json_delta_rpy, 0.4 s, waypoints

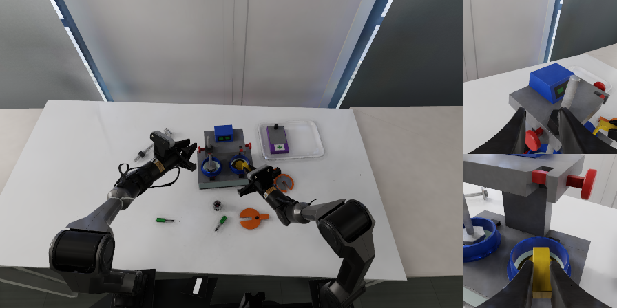R 382 -43 115, 81 51 -30, 54 -84 3, 14. L 395 150 239, 77 -59 -22, -58 -80 12, 29. Camera -107 9 960, 55 1 -84, 4 -100 1

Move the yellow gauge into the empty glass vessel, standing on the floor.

{"right": {"position": {"x": 0.9, "y": -0.8, "z": -24.0}, "rotation": {"roll": 1.9, "pitch": 1.0, "yaw": 0.1}, "grip": 0.00}, "left": {"position": {"x": 6.1, "y": 39.2, "z": -19.1}, "rotation": {"roll": -6.9, "pitch": 12.1, "yaw": 16.4}, "grip": 0.30}}
